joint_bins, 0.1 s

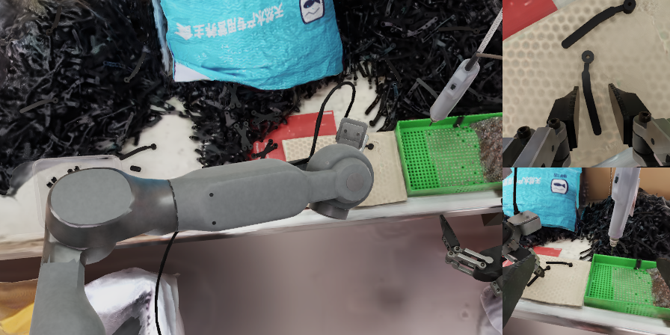R joints -99 62 72 132 40 -30 -27, 425 -328 232, 93 27 -26, 28 -96 1, 100. L joints -20 -89 71 -75 -139 24 -61, 558 -159 39, 37 -13 -92, -33 -95 0, 25. Camera 101 5 1143, 39 1 -92, 1 -100 0

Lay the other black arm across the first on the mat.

128 128 128 128 128 128 128 255 126 133 130 123 139 135 142 64
